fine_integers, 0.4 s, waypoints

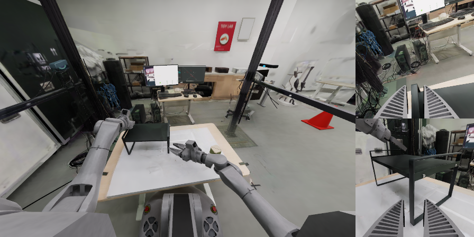R 393 58 99, 59 76 -29, 79 -61 1, 39. L 575 405 191, 84 17 -51, 4 -97 -26, 33. Base. Camera -115 23 673, 84 0 -55, 0 -100 0
39280,5831,9929,-19471,-9598,-14542,3929,57451,40493,19113,-25273,1288,-14025,3255,0,0,0

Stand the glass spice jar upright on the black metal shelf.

33441,-3563,13919,-20306,-8771,-15005,5538,52115,36710,22131,-26257,2782,-14692,3415,-18,-3,-2
